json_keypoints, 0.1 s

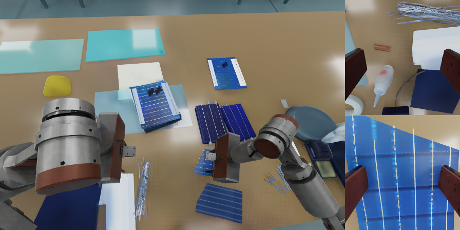R 425 -68 18, 6 20 -98, 97 -24 1, 68. L 420 249 168, 1 -1 -100, -100 0 -1, 71. Camera 311 125 676, 44 -6 -89, -4 -100 5
{"right": {"points": [418.1, -91.5, 135.3, 382.2, -57.1, 17.6, 467.4, -78.3, 18.2]}, "left": {"points": [418.5, 250.5, 287.7, 374.3, 248.9, 167.3, 465.1, 249.2, 168.2]}}

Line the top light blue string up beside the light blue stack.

{"right": {"points": [417.9, -94.3, 134.4, 381.3, -59.5, 16.9, 466.6, -82.0, 16.8]}, "left": {"points": [418.6, 250.4, 287.8, 375.0, 248.8, 167.3, 464.8, 249.1, 168.3]}}
